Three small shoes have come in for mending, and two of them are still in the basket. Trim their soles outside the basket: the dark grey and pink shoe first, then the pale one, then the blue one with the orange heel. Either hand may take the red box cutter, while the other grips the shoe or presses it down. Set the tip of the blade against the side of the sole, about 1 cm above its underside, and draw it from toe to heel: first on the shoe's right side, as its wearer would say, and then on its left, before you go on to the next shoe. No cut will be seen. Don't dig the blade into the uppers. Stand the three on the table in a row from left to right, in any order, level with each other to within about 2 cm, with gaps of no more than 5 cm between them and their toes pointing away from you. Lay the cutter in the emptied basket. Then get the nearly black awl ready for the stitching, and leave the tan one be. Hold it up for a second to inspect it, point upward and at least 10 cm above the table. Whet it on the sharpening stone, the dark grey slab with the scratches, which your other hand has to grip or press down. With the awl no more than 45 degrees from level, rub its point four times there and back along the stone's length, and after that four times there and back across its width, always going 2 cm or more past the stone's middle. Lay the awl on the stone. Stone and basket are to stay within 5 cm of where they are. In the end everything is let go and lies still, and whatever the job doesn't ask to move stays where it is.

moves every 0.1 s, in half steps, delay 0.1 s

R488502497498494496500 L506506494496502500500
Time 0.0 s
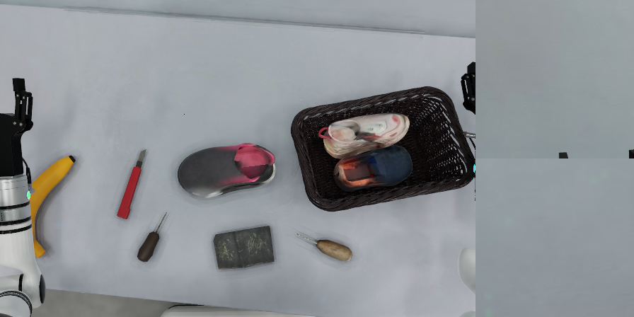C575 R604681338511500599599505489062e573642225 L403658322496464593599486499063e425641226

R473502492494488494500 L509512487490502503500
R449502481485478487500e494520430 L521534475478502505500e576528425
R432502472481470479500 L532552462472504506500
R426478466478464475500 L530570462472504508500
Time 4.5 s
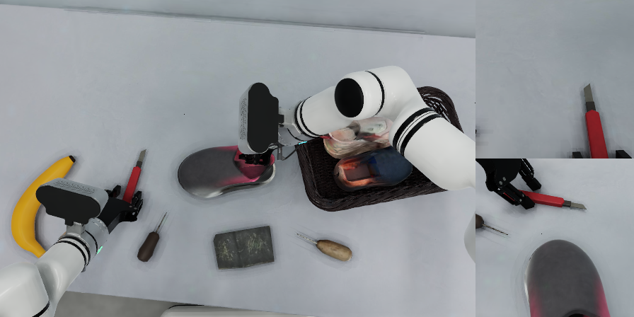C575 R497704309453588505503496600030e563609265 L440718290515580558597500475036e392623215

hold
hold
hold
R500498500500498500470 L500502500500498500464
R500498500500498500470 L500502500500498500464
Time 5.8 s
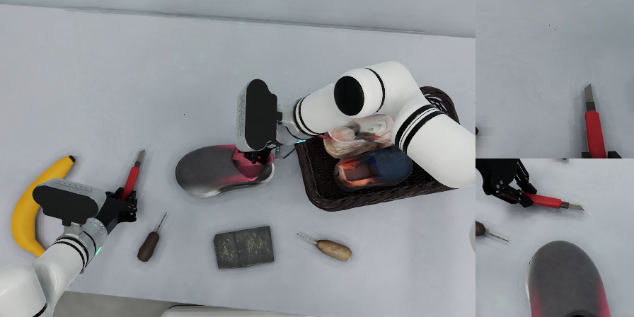C575 R496701309454588505507498600009e564607265 L441714289515580558597500475019e390621214

R489474519484542495492 L505478490510514505490
R485478521482552495492 L509484485512516505490
R485482523482554493492 L509488483512516505490
R483484521482556493492 L511490483512516505490
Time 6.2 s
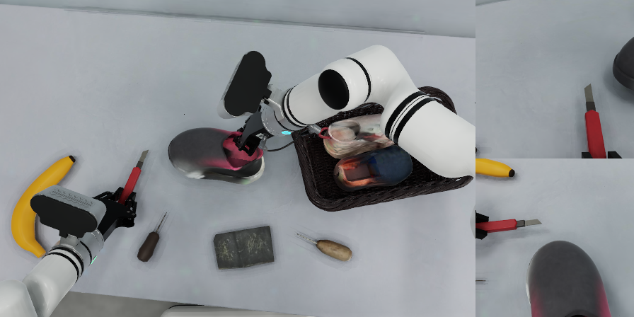C575 R495697312459591508542511590009e560601267 L442710288518576563594506466019e389620209

R483484517484556495492 L515490485512516505490
R485486515486554495492 L513492485512514507490
R487488515486556495492 L513490485512514507490
R487488513486556497492 L515488487512514507490
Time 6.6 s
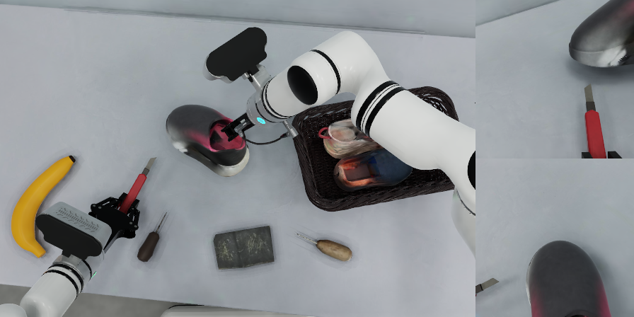C575 R492694315467594512577519560009e553597269 L445708284522571567589514456019e390621201

R491490511486556499492 L513486491515512509490
R492490508486558499492 L515484491515512509490
R494492504488558501492 L515484491513512511490
R492492502488558503492 L516484493511510511490
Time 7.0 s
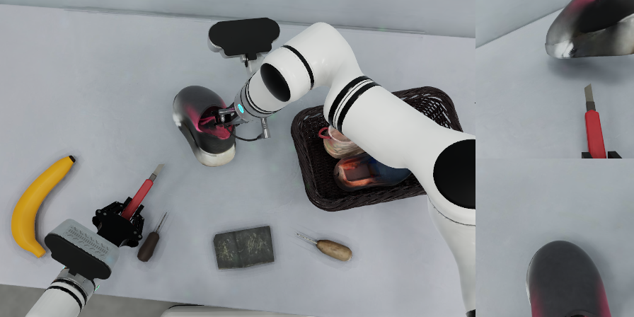C575 R491693317474595514596524517009e546595268 L447705282523566571583525450019e393622194

R496490500488556503492 L522482493511510511490
R498490498488558505492 L522480495509510512490
R498490494486556505492 L522482497507510512490
R498488496486556505492 L522482499507510514490e508508498
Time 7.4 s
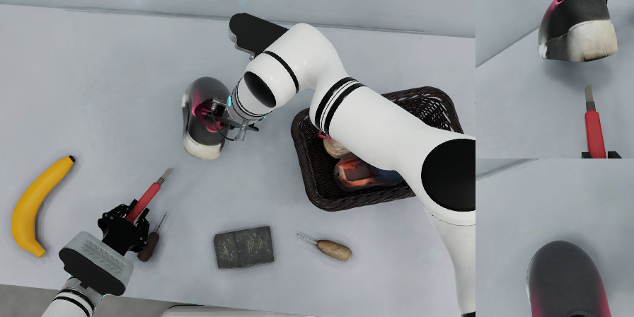C575 R490691316478596515590526465009e543592268 L451701280523563574576536446019e395623191

R496490494486558505492 L524482501507510514490e508510504
R495490486486558505492 L526484498505508512490
R493490486486558503492 L526488500503510514490
R493488486486556503492 L528490498501510512490
